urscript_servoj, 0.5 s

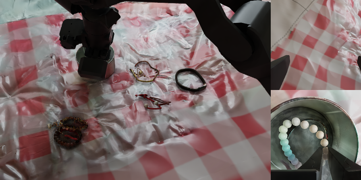R joints 14 142 125 -56 14 -30, 544 -218 35, 34 -16 -93, 61 -71 34, 5. L joints -1 70 75 -44 -1 -1, 353 309 293, 78 1 -63, 1 -100 0, 86. Camera 125 16 465, 48 -41 -78, -64 -76 0
servoj([0.2444, 2.4864, 2.1879, -0.9690, 0.2378, -0.5302]) # right
rq_move(240) # right
servoj([-0.0141, 1.2144, 1.3062, -0.7711, -0.0184, -0.0100]) # left
rq_move(0) # left

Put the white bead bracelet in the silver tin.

servoj([0.2436, 2.4888, 2.1806, -0.9587, 0.2339, -0.5301]) # right
rq_move(205) # right
